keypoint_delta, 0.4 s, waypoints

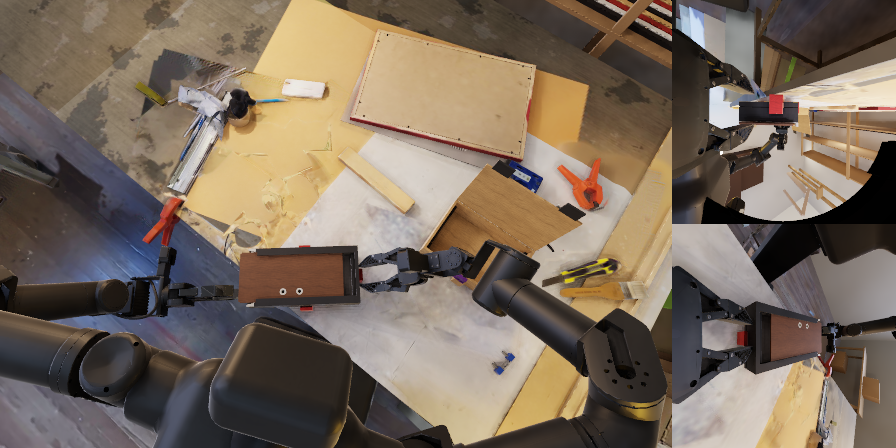R 81 900 143, -77 64 -3, -4 0 100, 44. L -247 923 99, 100 0 6, 0 -100 1, 61. Camera 957, 1 96 29, 100 -1 0

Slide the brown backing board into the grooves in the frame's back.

R500500500500500496500500505 L512501504501494496501503497
